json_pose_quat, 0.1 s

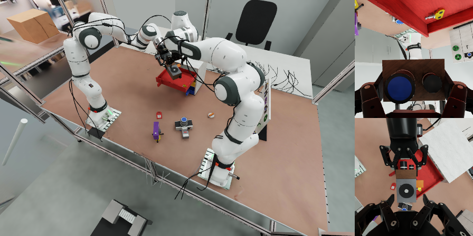R 371 -1 424, 11 12 -99, 78 -62 2, 87. L 406 60 376, -49 -71 -50, 80 -60 7, 73. Camera -466 -403 1069, 53 25 -81, 43 -90 0
{"right": {"position": [0.371, -0.001, 0.424], "rotation": [0.028, -0.898, -0.433, -0.076], "gripper": 0.087}, "left": {"position": [0.406, 0.060, 0.376], "rotation": [0.251, 0.783, 0.370, -0.432], "gripper": 0.073}}

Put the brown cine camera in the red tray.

{"right": {"position": [0.367, -0.001, 0.422], "rotation": [0.025, -0.895, -0.441, -0.067], "gripper": 0.088}, "left": {"position": [0.411, 0.055, 0.376], "rotation": [0.239, 0.780, 0.373, -0.441], "gripper": 0.033}}
